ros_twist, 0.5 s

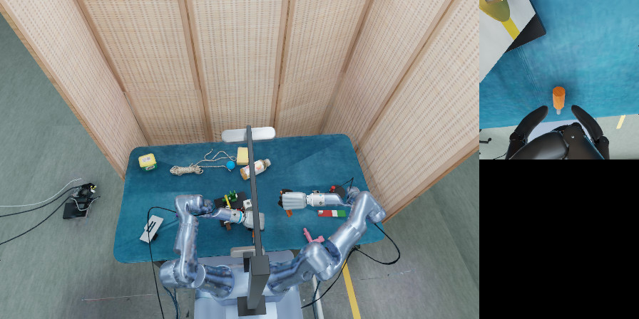R 362 -200 196, 31 8 -95, -24 97 1, 11, tips -28 101 105, -49 110 130, -52 87 95, -55 85 65, -70 83 53. L 268 -50 39, -36 6 -93, -16 -99 0, 29, tips 21 100 116, 44 119 138, 38 76 82, 48 74 63, 62 70 51. Camera -181 36 1406, 54 -2 -84, -6 -100 -1

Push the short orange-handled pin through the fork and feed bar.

right_twist: {linear: {x: -0.001, y: 0.000, z: 0.000}, angular: {x: 0.00, y: 0.00, z: 0.00}}
right_gripper: {position: 0.000}
right_thumb: {thumb_x: 0.000, thumb_y: 0.000, thumb_z: 0.000}
right_index: {index_x: 0.000, index_y: 0.000, index_z: 0.000}
right_middle: {middle_x: 0.000, middle_y: 0.000, middle_z: 0.000}
right_ring: {ring_x: 0.000, ring_y: 0.000, ring_z: 0.000}
right_little: {little_x: 0.000, little_y: 0.000, little_z: 0.000}
left_twist: {linear: {x: -0.009, y: 0.001, z: -0.025}, angular: {x: 0.00, y: 0.00, z: 0.00}}
left_gripper: {position: 0.035}
left_thumb: {thumb_x: 0.000, thumb_y: 0.000, thumb_z: 0.000}
left_index: {index_x: 0.000, index_y: 0.000, index_z: 0.000}
left_middle: {middle_x: 0.000, middle_y: 0.000, middle_z: 0.000}
left_ring: {ring_x: 0.000, ring_y: 0.000, ring_z: 0.000}
left_little: {little_x: 0.000, little_y: 0.000, little_z: 0.000}
